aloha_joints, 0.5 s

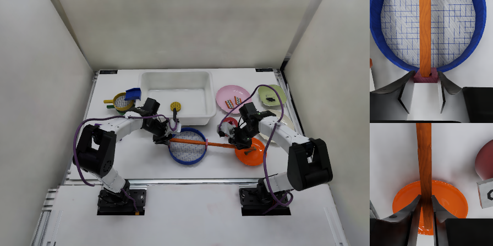R joints 15 81 48 -51 -20 -68, 218 -217 62, 2 35 -94, 100 -10 -1, 14. L joints -23 92 55 -38 41 67, 250 106 71, -6 -68 -73, -100 9 0, 32. Camera -201 36 959, 52 0 -85, -1 -100 0
[-0.394, 1.607, 0.957, -0.660, 0.707, 1.166, 0.37, 0.266, 1.408, 0.842, -0.890, -0.344, -1.182, 0.16]

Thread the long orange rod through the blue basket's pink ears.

[-0.394, 1.610, 0.959, -0.660, 0.707, 1.166, 0.29, 0.266, 1.404, 0.840, -0.899, -0.329, -1.183, 0.00]
